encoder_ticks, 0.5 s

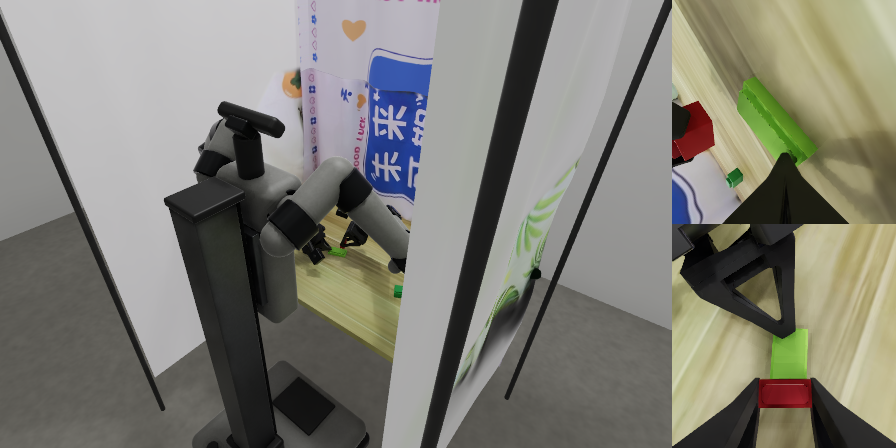R joints -29 35 -52 -102 -5 10 -67, 372 35 61, -26 61 -75, 92 40 0, 30. L joints -42 54 -98 -113 -43 39 -2, 348 86 24, 65 -34 -68, -49 50 -71, 0. Camera -524 -661 912, 64 52 -56, 63 -77 0
1723,2449,1457,889,1995,2167,1290,30,1570,2657,928,761,1558,2496,2029,0

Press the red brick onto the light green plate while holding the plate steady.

1727,2447,1455,892,1993,2165,1294,25,1568,2656,927,760,1562,2496,2018,0
